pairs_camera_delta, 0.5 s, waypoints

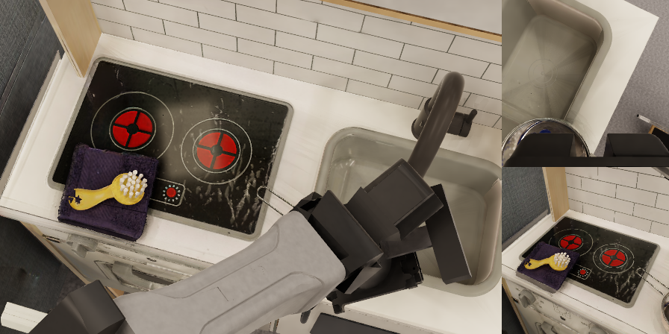R 107 133 811, 37 27 89, 19 91 -36, 4. Camera 916, 0 -36 -93

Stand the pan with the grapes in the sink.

position x=+148 y=-64 z=+24 rotation rx=+3.0 ry=-9.0 rz=-27.3 grip=-4
